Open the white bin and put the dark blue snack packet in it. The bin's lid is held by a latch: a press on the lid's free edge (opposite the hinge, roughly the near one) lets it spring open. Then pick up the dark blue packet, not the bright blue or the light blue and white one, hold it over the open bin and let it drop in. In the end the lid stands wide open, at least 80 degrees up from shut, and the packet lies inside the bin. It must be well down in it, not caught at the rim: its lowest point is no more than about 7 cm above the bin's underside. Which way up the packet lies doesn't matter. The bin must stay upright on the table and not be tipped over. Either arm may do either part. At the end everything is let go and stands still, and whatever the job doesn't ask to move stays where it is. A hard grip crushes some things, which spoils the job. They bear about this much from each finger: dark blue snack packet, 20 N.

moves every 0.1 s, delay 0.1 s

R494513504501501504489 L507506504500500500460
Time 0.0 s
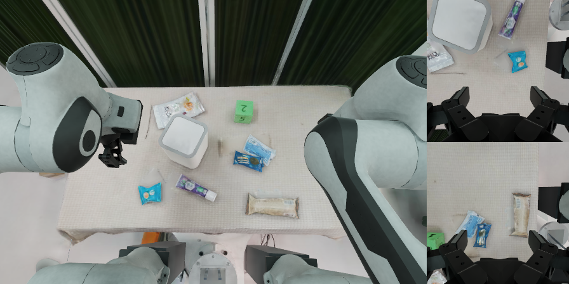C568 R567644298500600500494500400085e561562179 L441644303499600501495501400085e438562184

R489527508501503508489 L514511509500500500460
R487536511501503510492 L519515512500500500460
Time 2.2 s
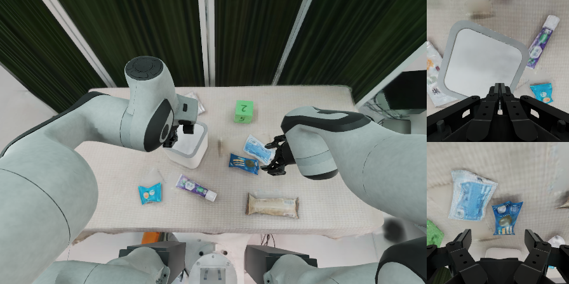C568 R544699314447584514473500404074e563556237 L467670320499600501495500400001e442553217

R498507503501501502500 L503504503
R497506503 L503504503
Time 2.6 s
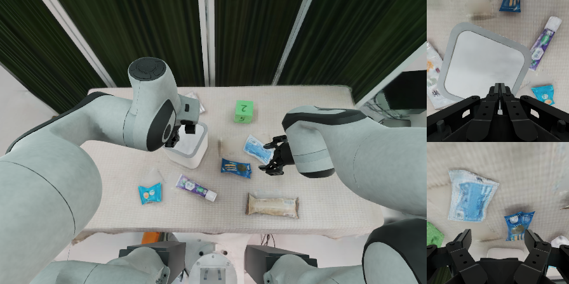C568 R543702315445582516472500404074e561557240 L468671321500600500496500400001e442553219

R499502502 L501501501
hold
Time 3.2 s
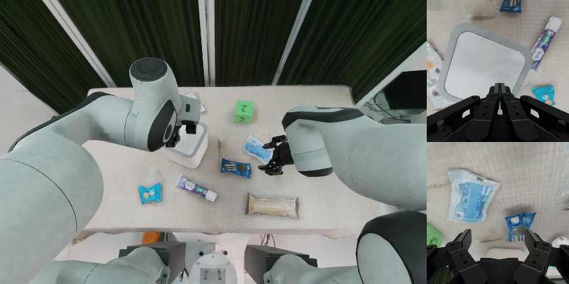C568 R542703315445582516473500404074e561557242 L468672321500600500496500400001e442553219

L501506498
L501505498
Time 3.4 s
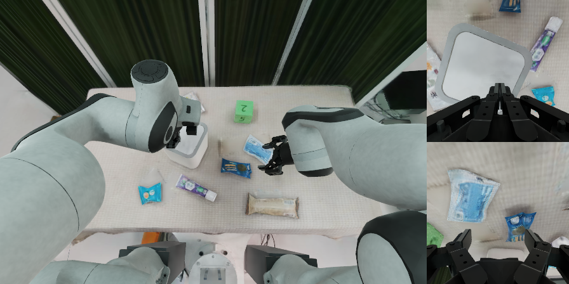C568 R542703315445582516473500404074e561557242 L469673320499600500496500400001e442553220

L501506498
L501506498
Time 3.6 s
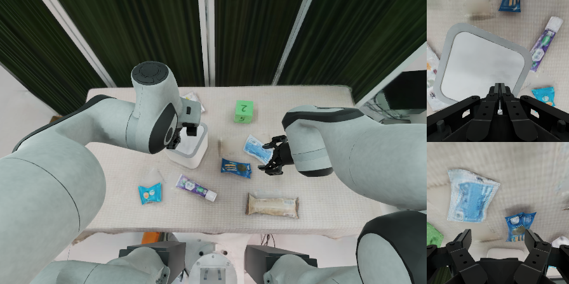C568 R542703315445582516473500404074e561557242 L469674320499600500496500400001e442553220

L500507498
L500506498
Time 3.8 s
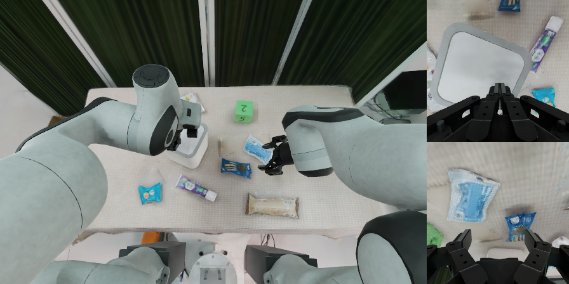C568 R542703315445582516473500404074e561557242 L469675320499600500496500400001e442553220

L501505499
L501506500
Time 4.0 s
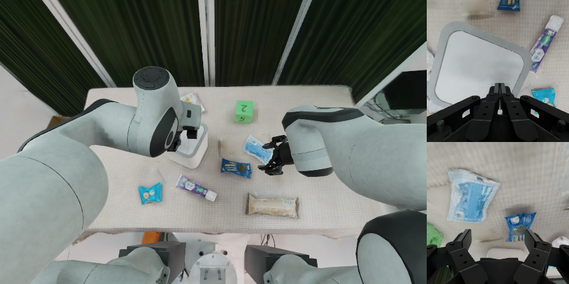C568 R542703315445582516473500404074e561557242 L469676319499600500496500400001e443553221

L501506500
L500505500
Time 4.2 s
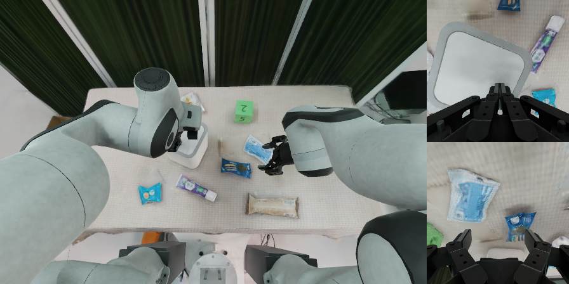C568 R542703315445582516473500404074e561557242 L469677319500600500496500400001e443553222

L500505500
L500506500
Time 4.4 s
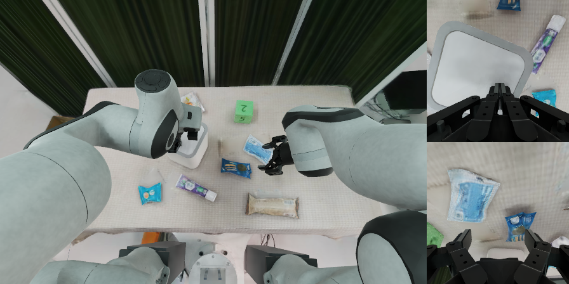C568 R542703315445582516473500404074e561557242 L469678319500600500496500400001e443553222

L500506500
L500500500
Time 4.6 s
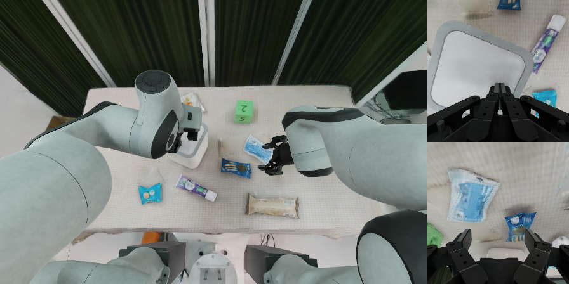C568 R542703315445582516473500404074e561557242 L469679319500600500496500400001e443553223

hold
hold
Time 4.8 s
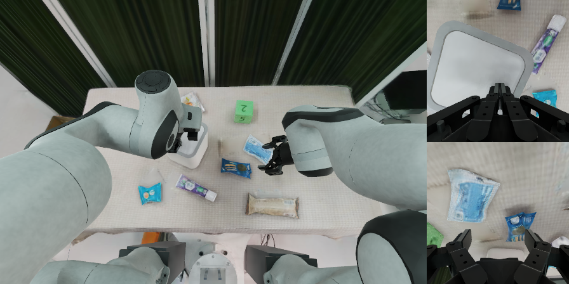C568 R542703315445582516473500404074e561557242 L469679319500600501496501400001e443553222

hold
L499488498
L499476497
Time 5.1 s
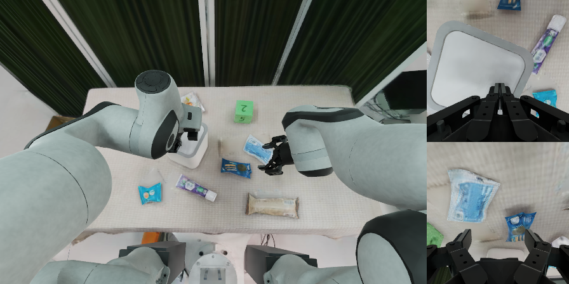C568 R542703315445582516473500404074e561557242 L469678319500600501496501400001e443553222

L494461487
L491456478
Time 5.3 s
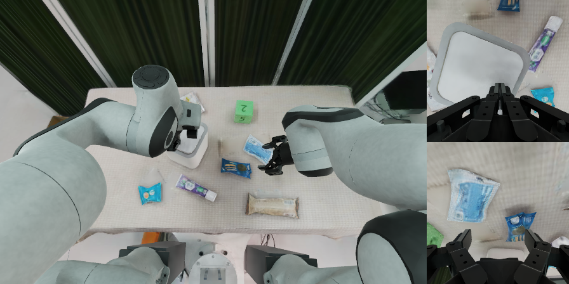C568 R542703315445582516473500404074e561557242 L468672318499600501496501400001e442553217

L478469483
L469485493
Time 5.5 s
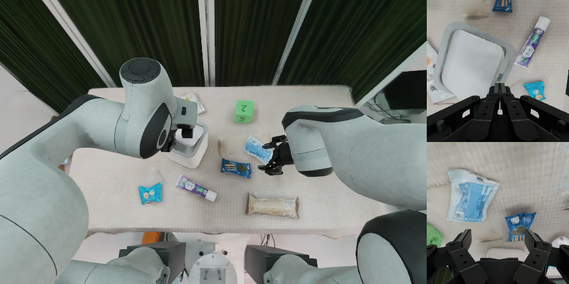C568 R542703315445582516473500404074e561557242 L466663314499600501496501400001e441554208

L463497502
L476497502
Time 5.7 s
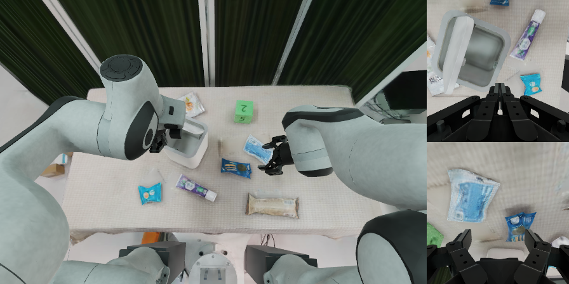C568 R542703315445582516473500404074e561557242 L458661313499600501496501400001e440555203

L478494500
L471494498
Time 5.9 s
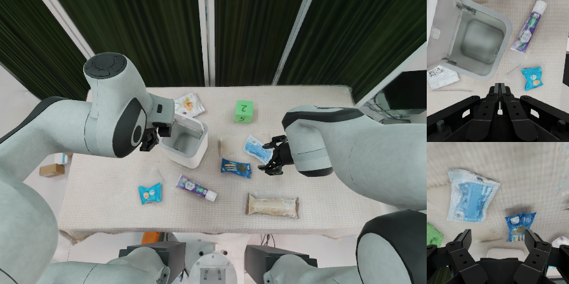C568 R542703315445582516473500404074e561557242 L454660314499600501496501400001e439555203

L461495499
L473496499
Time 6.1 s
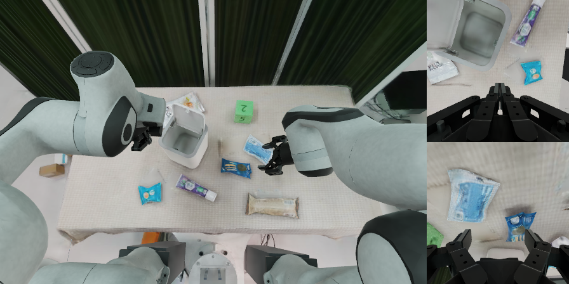C568 R542703315445582516473500404074e561557242 L447659314499600501496501400001e439555202

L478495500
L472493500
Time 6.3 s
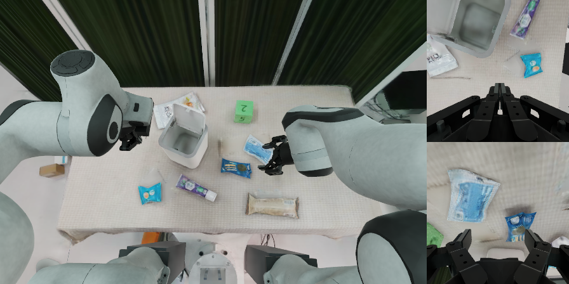C568 R542703315445582516473500404074e561557242 L441659314499600501496501400001e439555201

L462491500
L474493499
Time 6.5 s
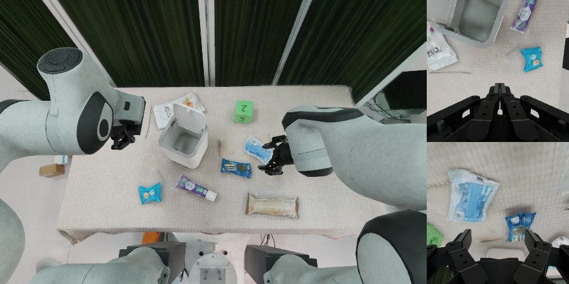C568 R542703315445582516473500404074e561557242 L434657314499600501496501400001e438555200

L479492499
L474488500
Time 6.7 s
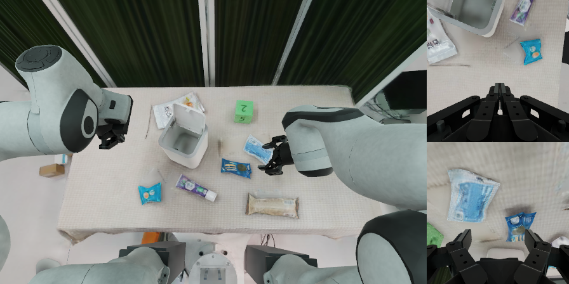C568 R542703315445582516473500404074e561557242 L429656314499600501496501400001e438555200

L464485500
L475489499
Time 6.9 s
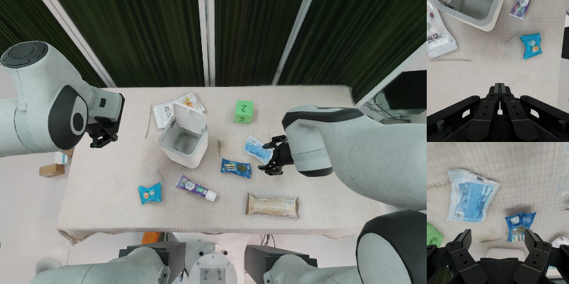C568 R542703315445582516473500404074e561557242 L423653314499600501496501400001e438555200

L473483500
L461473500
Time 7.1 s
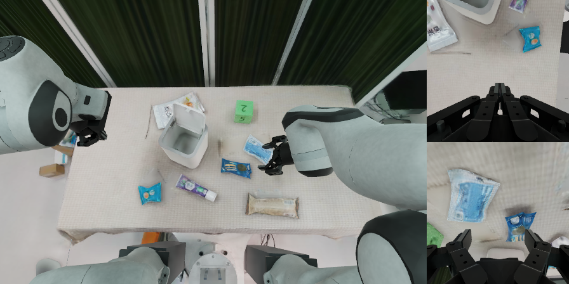C568 R542703315445582516473500404074e561557242 L418651314499600501496501400001e438556200

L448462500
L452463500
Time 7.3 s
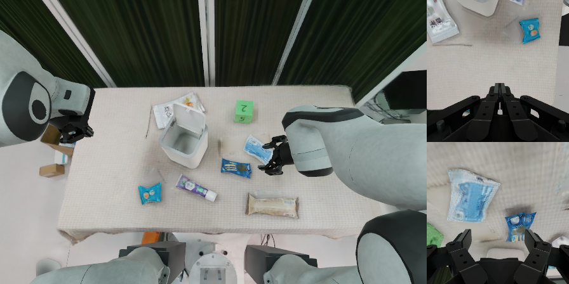C568 R542703315445582516473500404074e561557242 L408644314499600501496501400001e437556200

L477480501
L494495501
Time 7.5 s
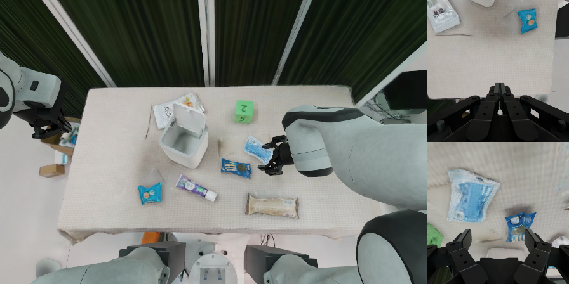C568 R542703315445582516473500404074e561557242 L399637314499600501496501400001e437555200

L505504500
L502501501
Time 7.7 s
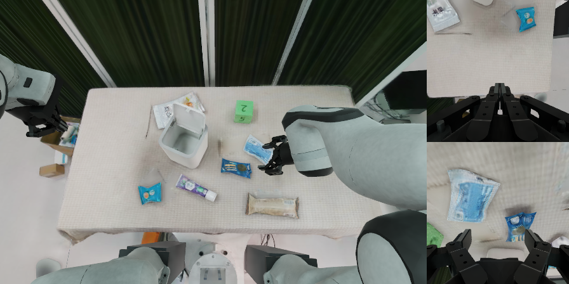C568 R542703315445582516473500404074e561557242 L399637314499600500496500400001e437555201

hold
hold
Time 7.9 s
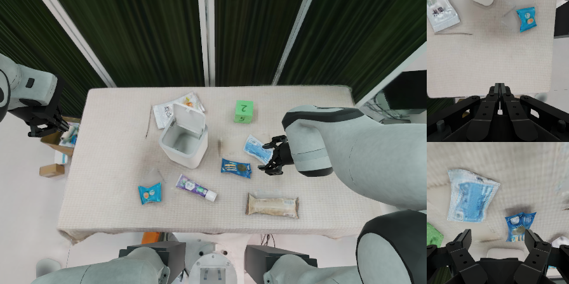C568 R542703315445582516473500404074e561557242 L399637314499600500496500400001e437555201

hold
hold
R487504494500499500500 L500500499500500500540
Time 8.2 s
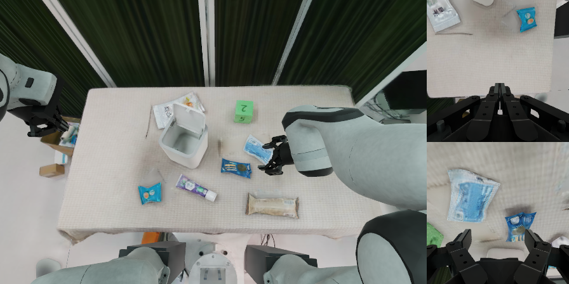C568 R542703315445582516473500404074e561557242 L399637314499600501496501400001e437555201

R474508488500497500500 L500500499500500500540
R468510485499496500500 L500500500500500500540
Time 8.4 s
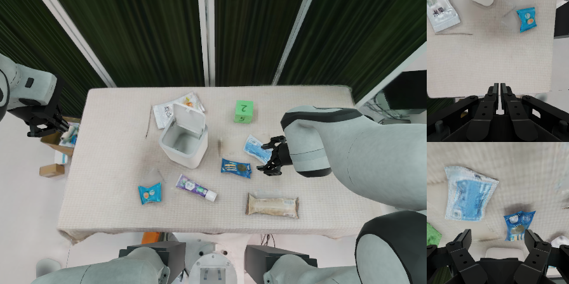C568 R539704314444581515474500403074e560557242 L399637314499600500496500400009e437555201

R471511489500497499500 L500500500500500500540
R474511493501498500500 L500500500500500500540
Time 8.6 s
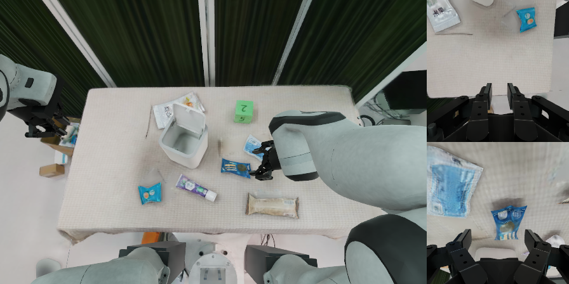C568 R532706311444582513477499403074e557558243 L399637314499600501496500400028e437555201

R478511493500498499500 L500500500500500500540
R484513497 L500500500500500500540
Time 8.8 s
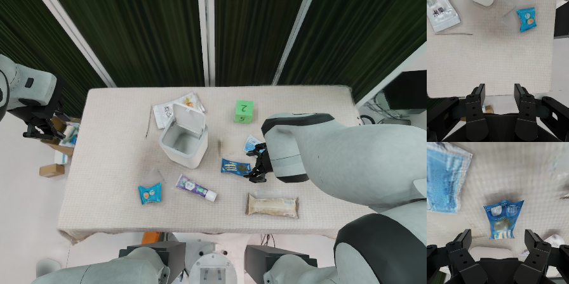C568 R527708309443581512479500402074e555558245 L399637314499600501496500400046e437555201

R491512503 L500500500500500500534
R493513503 L500500500500500500525
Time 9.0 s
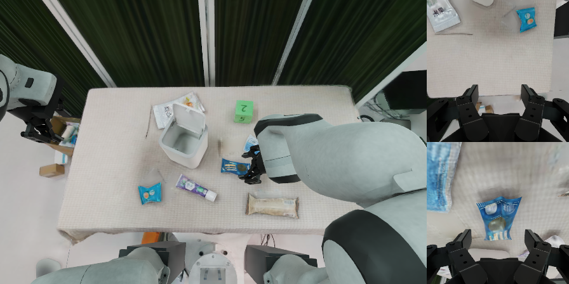C568 R524710309444582511479499402074e553560247 L399637314499600501496500400065e437555201

R493511502 L500500500500500500515
R495505501 L500500500500500500506
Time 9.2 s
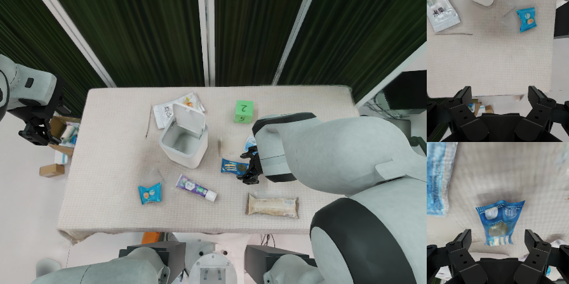C568 R522713309444582511479499402074e551561250 L399637314499600501496500400082e437555201

R497504501
R497505501
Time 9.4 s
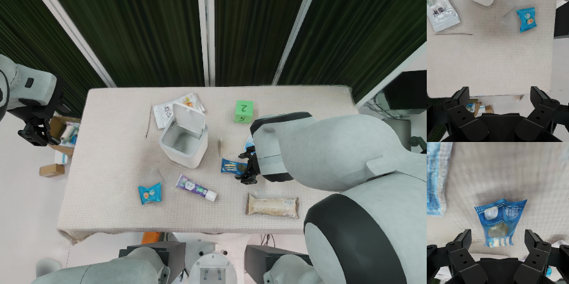C568 R521714309444582511479499402074e550562251 L399637314499600501496500400085e437555201

R496506501
R496507501
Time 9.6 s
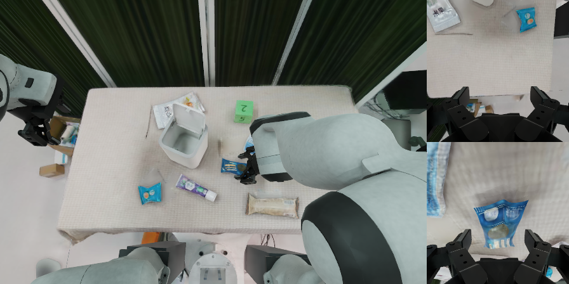C568 R521715309444582511479499402074e549563252 L399637314499600501496500400085e437555201

R496506501
R497504501
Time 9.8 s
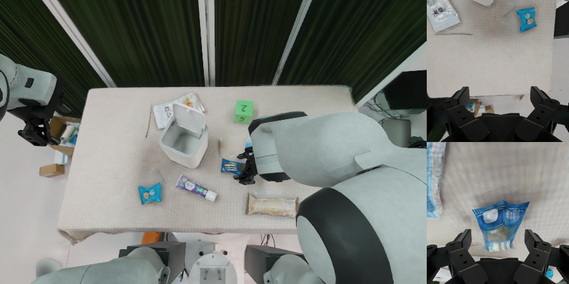C568 R520717310444582511479499402074e549563253 L399637314499600501496500400085e437555201

R498502500
R500499500
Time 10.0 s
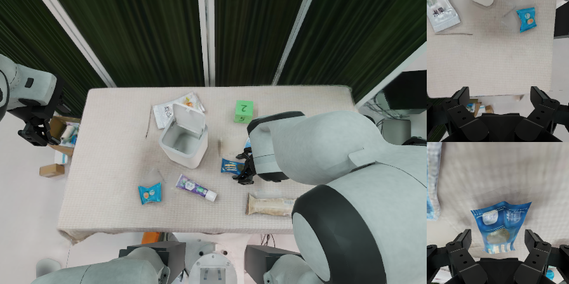C568 R519718310444582511479499402074e548564254 L399637314499600501496500400085e437555201

R501499500
hold
R501499500500500500480
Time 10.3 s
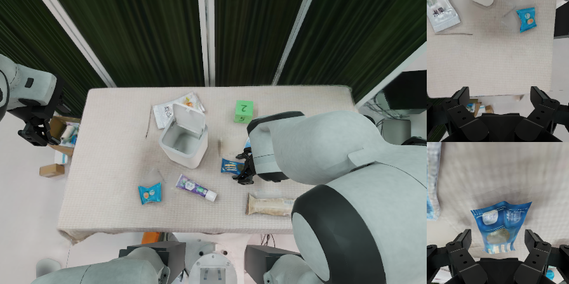C568 R519718310444582511479499402074e548564254 L399637314499600501496500400085e437555201

R501498500500500500480
R500498500500500500483
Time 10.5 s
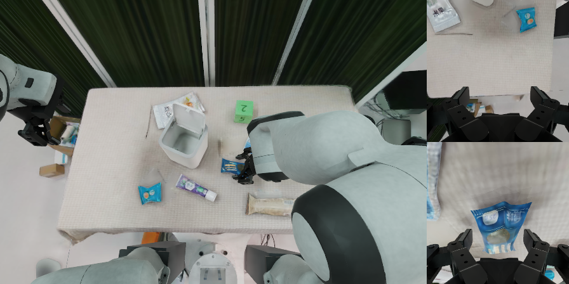C568 R519718310444582511479499402067e548564254 L399637314499600501496500400085e437555201

R500498500500500500491
R500484499501497498500
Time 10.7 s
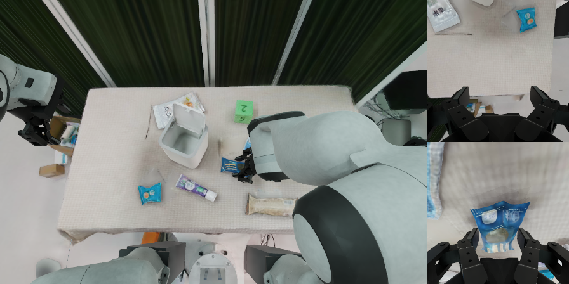C568 R519717310444582512479500402054e548564254 L399637314499600501496500400085e437555201

R499468500502494495500
R498460500504492493500
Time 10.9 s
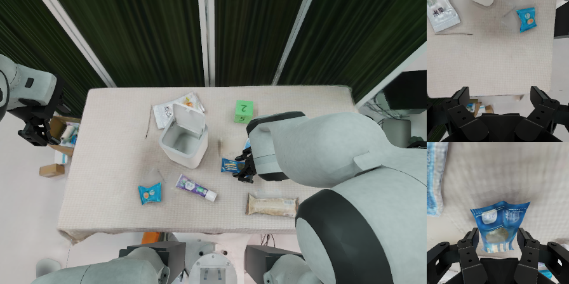C568 R519714310445583511482501402054e549562250 L399637314499600501496500400085e437555201

R497467498504490491500
R499477497503490490500
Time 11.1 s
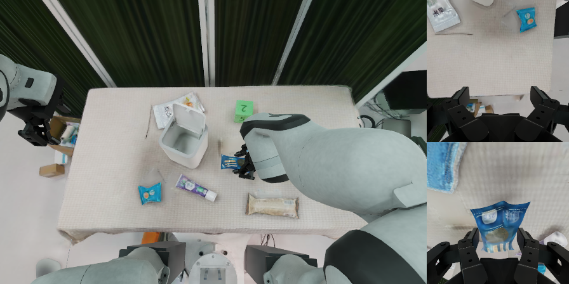C568 R519705310449585511489506401053e553558242 L399637314499600501496500400085e437555201

R498476501503490490500
R496472501504490491500
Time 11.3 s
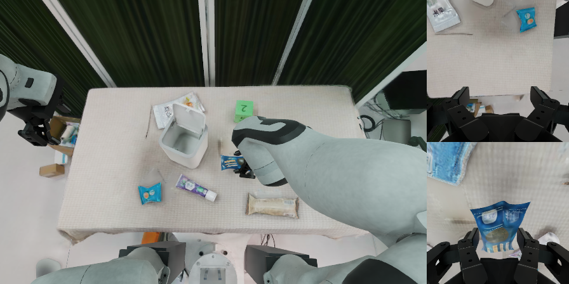C568 R518701310454589509498509400053e555556236 L399637314499600501496500400085e437555201

R496474499504489491500
R498485499502494495500
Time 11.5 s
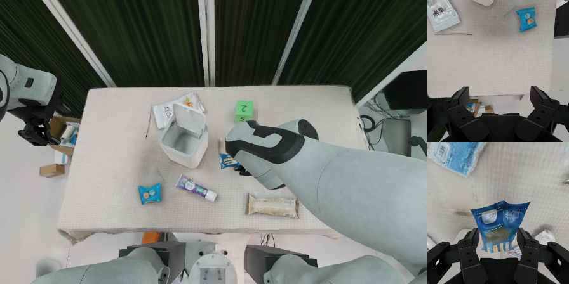C568 R517695310459591509507512401053e558554231 L399637314499600501496500400085e437555201

R500496499
R503503500
